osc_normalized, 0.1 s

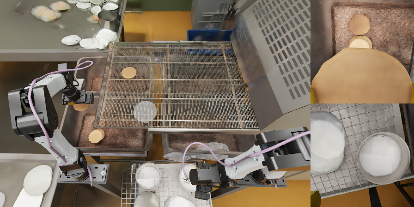R -12 -128 -71, 4 27 -96, 99 -13 1, 94. L 332 441 51, 18 4 -98, 7 -100 -3, 84. Camera -160 38 845, 52 3 -85, 2 -100 -2

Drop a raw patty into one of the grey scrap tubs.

[0.000, 0.000, 0.000, 0.000, 0.000, 0.000, -0.99, 0.001, 0.021, -0.006, 0.001, 0.003, 0.012, -0.78]
